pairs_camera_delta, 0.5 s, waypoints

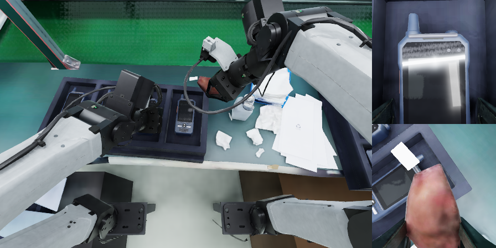R 75 -95 467, -44 15 88, 61 -67 42, 42. L -120 -21 524, 3 -10 99, 100 8 -2, 71. Camera 546, 1 -40 -92

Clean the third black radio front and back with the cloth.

R: position x=+0 y=+0 z=+0 grip=-42 | L: position x=-2 y=-21 z=-49 rotation rx=-1.2 ry=-0.1 rz=+0.0 grip=+1
